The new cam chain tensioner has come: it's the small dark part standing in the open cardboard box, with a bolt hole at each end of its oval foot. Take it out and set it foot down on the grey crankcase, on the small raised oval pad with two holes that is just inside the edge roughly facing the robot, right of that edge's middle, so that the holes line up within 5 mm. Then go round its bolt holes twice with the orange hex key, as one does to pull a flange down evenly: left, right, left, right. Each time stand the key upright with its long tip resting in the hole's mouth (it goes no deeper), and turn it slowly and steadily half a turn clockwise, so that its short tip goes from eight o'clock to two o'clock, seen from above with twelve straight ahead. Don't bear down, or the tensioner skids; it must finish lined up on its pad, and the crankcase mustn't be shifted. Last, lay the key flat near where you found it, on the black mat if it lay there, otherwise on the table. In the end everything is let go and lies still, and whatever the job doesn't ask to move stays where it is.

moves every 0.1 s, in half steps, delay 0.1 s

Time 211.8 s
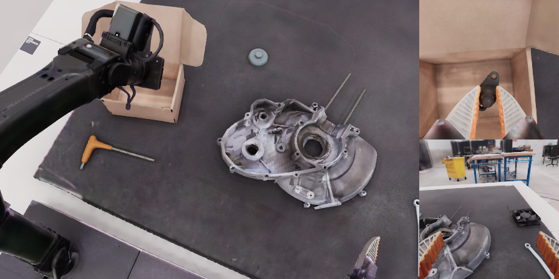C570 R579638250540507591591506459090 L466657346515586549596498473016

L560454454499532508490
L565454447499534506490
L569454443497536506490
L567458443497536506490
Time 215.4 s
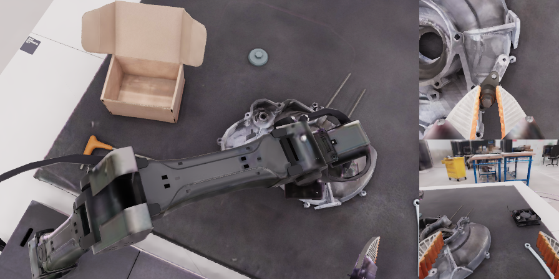C570 R579638250540507591591506459090 L550663285534594499494501400016

L501506472494510505490
L498504476496508504490
L498502478496506504490
L496502478496504504490
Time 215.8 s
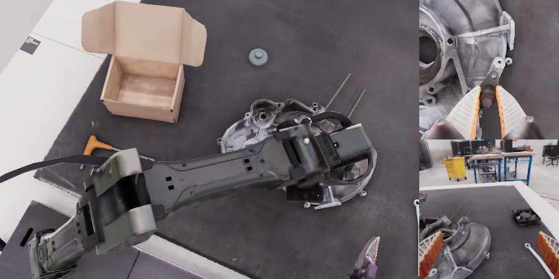C570 R579638250540507591591506459090 L551664283534594497491500400016

L496502478496504504490
L496502480496504504490
L496502482496504504490
L497502488
L496502496
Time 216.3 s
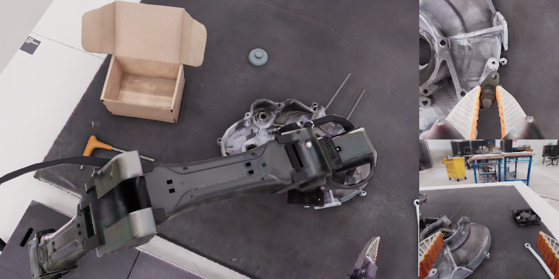C570 R579638250540507591591506459090 L551664281533594496490499401016

L496502500
hold
hold
hold
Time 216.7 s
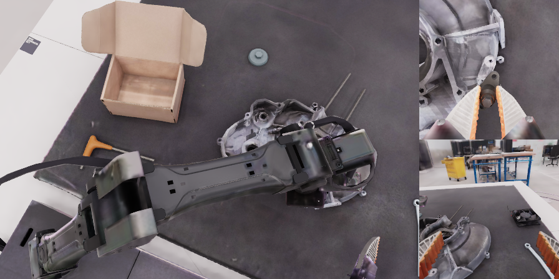C570 R579638250540507591591506459090 L550664281532595495489499401016

hold
L508514503
L515526505
L512526503
L514526503
L519518504
